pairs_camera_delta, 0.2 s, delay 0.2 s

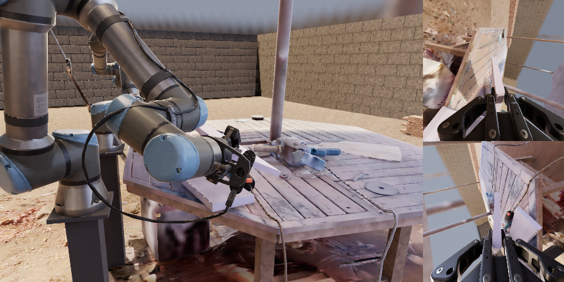R 56 34 734, 41 4 91, -37 92 12, 23. L -362 -294 1964, 91 37 -17, 35 -93 -10, 23. Camera 421, 0 -97 -26

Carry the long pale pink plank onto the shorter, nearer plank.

R: position x=-26 y=+6 z=-8 rotation rx=-0.3 ry=+0.4 rz=+0.6 grip=-23 | L: position x=-25 y=+5 z=-8 rotation rx=-0.3 ry=+0.0 rz=-0.1 grip=-22
